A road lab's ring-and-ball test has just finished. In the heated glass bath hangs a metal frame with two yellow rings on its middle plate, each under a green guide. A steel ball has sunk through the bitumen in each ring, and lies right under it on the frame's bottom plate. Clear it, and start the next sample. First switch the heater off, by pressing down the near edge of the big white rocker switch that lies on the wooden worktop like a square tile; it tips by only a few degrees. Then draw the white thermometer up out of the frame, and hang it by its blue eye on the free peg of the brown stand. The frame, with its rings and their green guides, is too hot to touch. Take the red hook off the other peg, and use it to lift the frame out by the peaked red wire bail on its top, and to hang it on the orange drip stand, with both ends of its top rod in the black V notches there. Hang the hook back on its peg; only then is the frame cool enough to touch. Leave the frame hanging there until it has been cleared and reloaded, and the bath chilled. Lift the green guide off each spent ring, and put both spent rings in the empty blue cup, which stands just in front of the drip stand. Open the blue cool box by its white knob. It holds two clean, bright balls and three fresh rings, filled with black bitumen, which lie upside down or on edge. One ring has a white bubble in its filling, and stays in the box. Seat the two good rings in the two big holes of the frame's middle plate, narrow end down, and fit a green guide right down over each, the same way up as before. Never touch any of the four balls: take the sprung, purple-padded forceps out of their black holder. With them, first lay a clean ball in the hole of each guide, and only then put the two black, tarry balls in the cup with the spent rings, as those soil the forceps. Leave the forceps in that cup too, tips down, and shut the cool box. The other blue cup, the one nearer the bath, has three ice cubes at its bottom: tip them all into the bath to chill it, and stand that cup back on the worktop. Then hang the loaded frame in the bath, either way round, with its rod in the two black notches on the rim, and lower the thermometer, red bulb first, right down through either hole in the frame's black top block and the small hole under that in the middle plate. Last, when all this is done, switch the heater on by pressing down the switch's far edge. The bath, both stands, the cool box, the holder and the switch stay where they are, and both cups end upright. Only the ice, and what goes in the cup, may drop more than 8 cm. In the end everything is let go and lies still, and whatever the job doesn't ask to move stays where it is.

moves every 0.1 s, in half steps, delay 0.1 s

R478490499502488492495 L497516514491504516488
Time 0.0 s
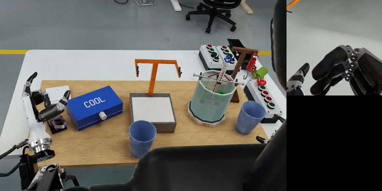C544 R605645375427456553564486576094e645627274 L447623382545436563413484546094e451643271

R453480499505478485495 L492530527481506533488
R423460498509462475493e523484525 L488542540473508550483
R398450498513448468495e531480539 L488550549467512561487e445464530
R392446498514444462493 L484548550466512565483e444456533
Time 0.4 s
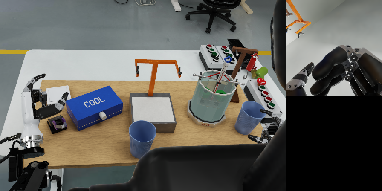C544 R589639375410467529538472588086e649624280 L446633389566469568425466557071e443638274

R390444500513442458494 L480544547467510563488
R394444501514442452492 L484544548467512563485
R400448500515444448494e526456603 L486540546467512563489
R413456505516450444492e513456605 L484538546466512565485
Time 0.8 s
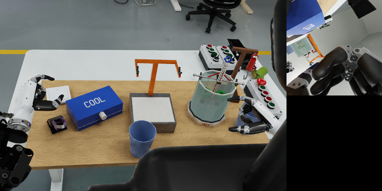C544 R566631373401500486487463592075e656616298 L443644399575520563450453573047e433628283

R423460507516454442494 L486536546468512565488
R441464519517458438491 L486536550469510563484
R454462534523462439493 L488536551467512563488
R476470556527468436491 L487538552467512563484
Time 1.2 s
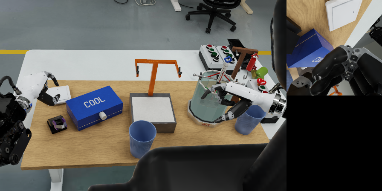C544 R554628375421545459444473578063e654606320 L441656408558568545481458589024e430619296

R488472569529472437494 L486536556469512561488
R504466582535482438491 L493540554472512556486
R513462586541486439493 L493544552475510550491
R527454585544492444492 L499546533486504528500
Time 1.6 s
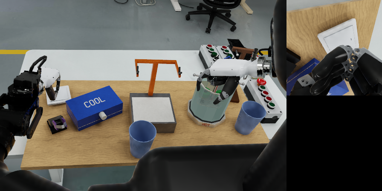C544 R557627391460584464424491564050e644595338 L437667417525594522503476597000e434614311

R538448585547498448494 L507542516496502507500
R548448583551502449492 L502530502
R555446581555502452494e489430506 L502508500
R540454561542502466500e494442499
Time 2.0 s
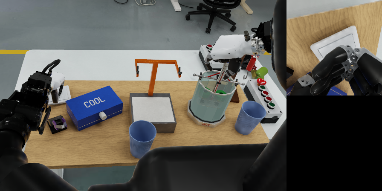C544 R569620408497600498422500563038e639582344 L438672419522595521504478597000e439615316

R531456549531502476500
R513476525517500487500
R501490504
hold
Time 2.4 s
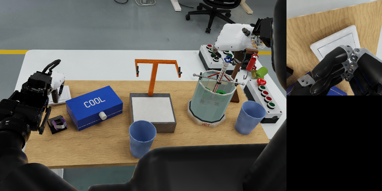C544 R573615415508599511423499564038e638576344 L438672419522595521504478597000e439615316

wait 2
L498506500
L500510500
L502512500
L502514500
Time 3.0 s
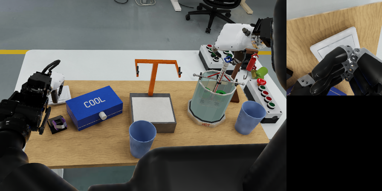C544 R572614414508599512423499564038e638576344 L438673419522595521504478597000e439615317

L500516500
L502514498
L502512498
L502516498
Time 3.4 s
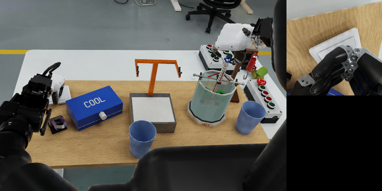C544 R572614414508599512423499564038e638576344 L438675420522595521504478597000e440616317

L502516498
L502510498
L503510496
L500500500500500500500
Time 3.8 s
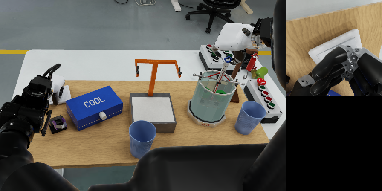C544 R572614414508599512423499564038e638576344 L437676420522595522504477597000e441616318

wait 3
R504522501500500500487 L500482498
R505542503500498500487 L503464496
R506536499498498498472 L500454498
R504516499498500498477 L500456498498500500500
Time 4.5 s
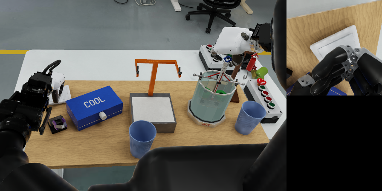C544 R573619415508599512422498563013e639578344 L438670419522595521505478597000e439615316

R502504500498500500491e500488498 L500472500
R502504500498500500491e500488498 L499486504
R502502500500500500491
R502504498
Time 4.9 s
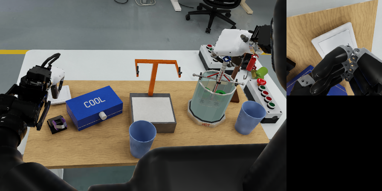C544 R573619415508599512422498562013e639577344 L438667419522596520505478598000e437613316

R502504498
hold
hold
hold
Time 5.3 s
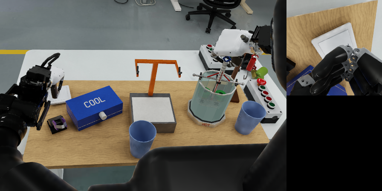C544 R573619415507599512422498562013e639577344 L438667419522595520504478598000e437613316

hold
R502492500
R502482500
R502474500
R500470502
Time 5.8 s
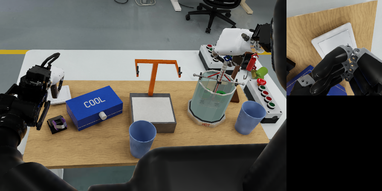C544 R573617414508599511422499562013e639576343 L438667419522595520504478598000e437613316

R498468502
R498466502
R498466502e497472495
R498468502e495472495
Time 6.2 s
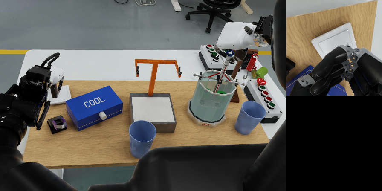C544 R574613414508599511422500563013e638573343 L438667419522595520504478598000e437613316

R497462504
R498466502
R498468502
R498468502
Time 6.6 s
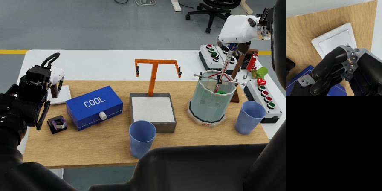C544 R573607415508599511422499563013e638569343 L438667419522595520504478598000e437613316

R498468502
R498470502
R498470502e493474494
R496468499e493472493
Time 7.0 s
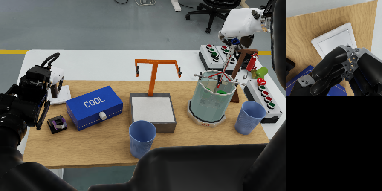C544 R574603415508599510422500563013e637566342 L438667419522595520504478598000e437613316

R496460501
R498466502
R500470502
R498470502
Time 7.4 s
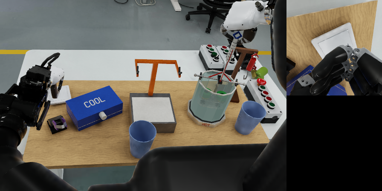C544 R573597415508599511422499563013e636562341 L438667419522595520504478598000e437613316

R494468501
R492468498502500502491
R478470499505498513491
R465470503507496524491e505498495
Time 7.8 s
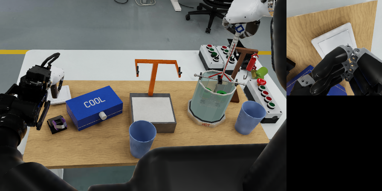C544 R571591415503599513422495562013e634561342 L438667419522595520504478598000e437613316

R458494546503502517491e469498520
R451504590502506509491
R463542599498504502491
R489576594495504495491
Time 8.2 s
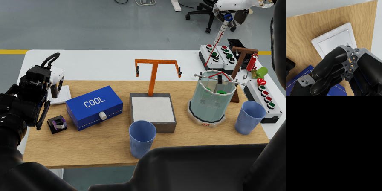C544 R565593429496599514425488564012e628563346 L438667419522595520504478598000e437613316

R532594564495502495491
R555602530495496497491
R572590509496496497491
R570574498498496500491
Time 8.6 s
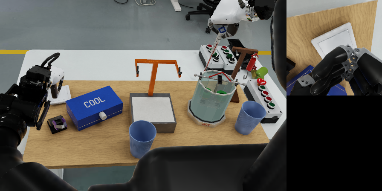C544 R574612438500599511423493564012e626570349 L438667419522595520504478598000e437613316

R563560492498496500491
R561558492498496500491
R561560490498496500491
R568570489498496500491
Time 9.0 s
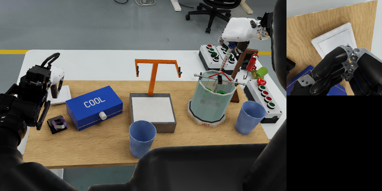C544 R586624437499599510421493561012e633575347 L438667419522595520504478598000e437613316

R542552505
R514534519
R495512515
R493504503
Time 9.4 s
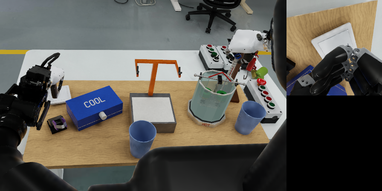C544 R592632439499600510421494560013e635579346 L438667419522595520504478598000e437613316

hold
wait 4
R502498502501500504491
R505498503500500508491
R508500510
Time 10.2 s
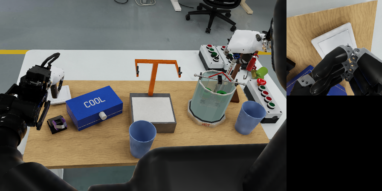C544 R591632439497599510420491560013e635579347 L438667419522595520504478598000e437613316

R507500516
R499500516
R498500518
R498500512
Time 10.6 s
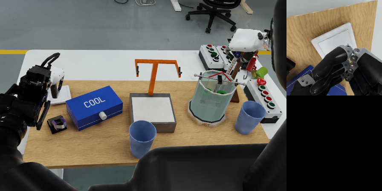C544 R593632442496599510421491560013e633580348 L438667419522595520504478598000e437613316

R497498504
hold
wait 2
R501500506504500491491
R504504511508500481491
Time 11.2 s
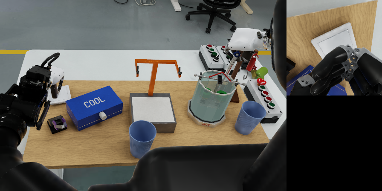C544 R593632443499599511421492560013e631580349 L438667419522595520504478598000e437613316

R497504505505500487527
R496502501501500496527
R498500500500500500517
R500500500500500500505
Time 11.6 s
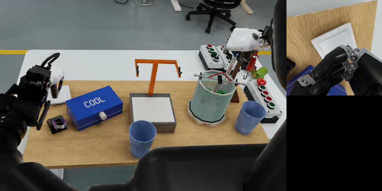C544 R593633444504599513420496560030e631580349 L438667419522595520504478598000e437613316

hold
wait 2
R500482498500502500508
R499462494502502502508
R498448489511514515507
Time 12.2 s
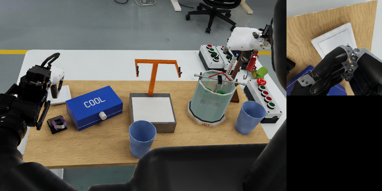C544 R593631444504599513420496560034e632579348 L438667419522595520504478598000e437613316

R502444488517528526505
R517448479518538540500
R526448475522544551500
R549468469513536558500
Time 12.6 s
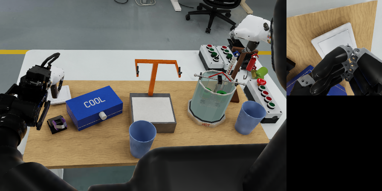C544 R593615441480593532445463575037e643579340 L438667419522595520504478598000e437613316

R564484468505524566500
R580498478496520569505
R584514480488514569505
R582528488480510569500
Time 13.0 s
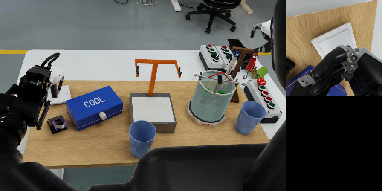C544 R603611436439571535481444580038e653584330 L438667419522595520504478598000e437613316

R579540492474506568500
R561556502468506565500
R546572514461508561500
R514584523456508554505
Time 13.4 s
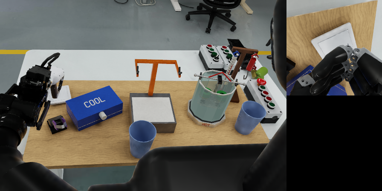C544 R616620436412540526510462592038e653590329 L438667419522595520504478598000e437613316

R494586529455510550505
R480570527463508539500
R481556525472506529500
R487528516484502517500
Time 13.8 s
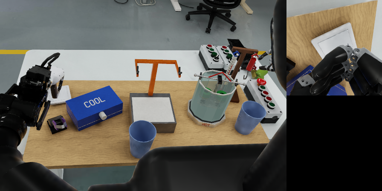C544 R616635441405520524523494597040e647598335 L438667419522595520504478598000e437613316

R491506506497500505500
R496498501
hold
hold
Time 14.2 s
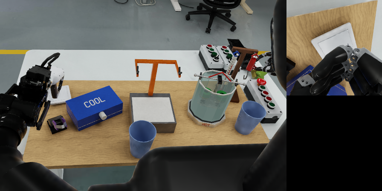C544 R614636442404518523523496597040e644600338 L438667419522595520504478598000e437613316

hold
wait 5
R480502508500496500483
R458506516500492500483
R463504513500494500466
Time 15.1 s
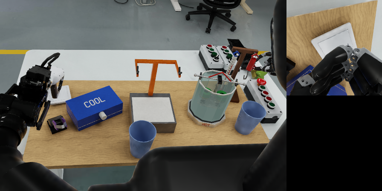C544 R611637443404518522521496598029e642600339 L438667419522595520504478598000e437613316

R481502504500496500474
R498502500500498500487
R496502499500498500487
R496502499498500500487
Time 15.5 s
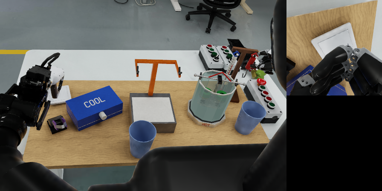C544 R610637444404518521520495598016e640601341 L438667419522595520504478598000e437613316

R496500499
R496496499
hold
hold
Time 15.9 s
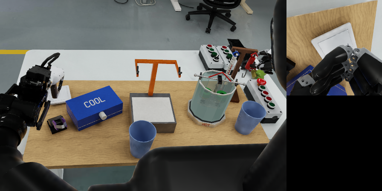C544 R609637444404518521520496598016e640601341 L438667419522595520504478598000e437613316

hold
hold
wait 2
R502500492
R503498484
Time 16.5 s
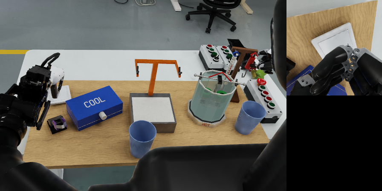C544 R609636443404518520520496598016e641600340 L438667419522595520504478598000e437613316

R508502481
R506504479
R506502489
R505502495
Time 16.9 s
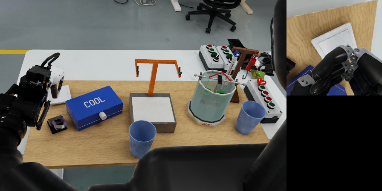C544 R609636440404518520520496598016e645600337 L438667419522595520504478598000e437613316

hold
hold
hold
hold
